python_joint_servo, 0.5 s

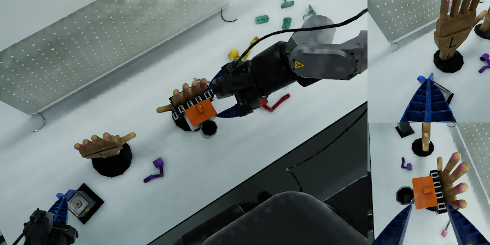R joints -53 -91 65 -118 68 -36 35, 338 -179 205, 17 58 -79, 98 -21 5, 64. L joints 19 83 -23 -115 -4 -7 34, 332 284 136, 64 -51 -58, -62 -78 0, 0. Camera 189 9 1055, 17 -10 -98, -53 -85 0
right.servo_j([-0.921, -1.587, 1.138, -2.053, 1.192, -0.633, 0.617])
right.gripper.move(0.064)
left.servo_j([0.325, 1.448, -0.393, -2.006, -0.068, -0.114, 0.600])
left.gripper.move(0.000)

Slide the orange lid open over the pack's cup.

right.servo_j([-0.823, -1.509, 1.022, -2.035, 1.136, -0.597, 0.599])
left.servo_j([0.219, 1.466, -0.467, -1.955, -0.061, -0.131, 0.568])
